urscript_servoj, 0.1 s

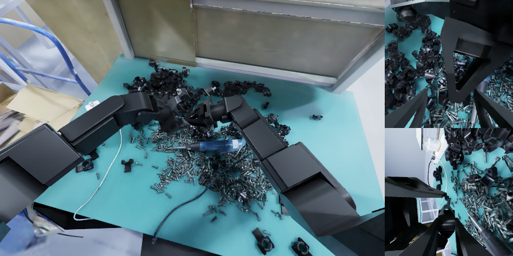R joints -23 6 28 -65 -81 6 69, 538 39 123, -4 92 -39, 14 -38 -91, 21. L joints 31 -30 -52 83 38 -31 -38, 541 52 131, 25 -65 -71, -94 -34 -2, 62. Torso joints 13. Base. Camera 218 25 629, 50 0 -87, 0 -100 0
servoj([-0.4001, 0.1062, 0.4818, -1.1336, -1.4200, 0.0966, 1.2089]) # right
rq_move(201) # right
servoj([0.5475, -0.5175, -0.9069, 1.4569, 0.6552, -0.5405, -0.6711]) # left
rq_move(98) # left
set_torso([0.013])
set_base([0.000, 0.000, 0.0000])

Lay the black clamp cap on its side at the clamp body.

rq_move(231) # right
servoj([0.5475, -0.5150, -0.9151, 1.4525, 0.6535, -0.5410, -0.6706]) # left
rq_move(96) # left
set_base([0.000, 0.000, -0.0001])
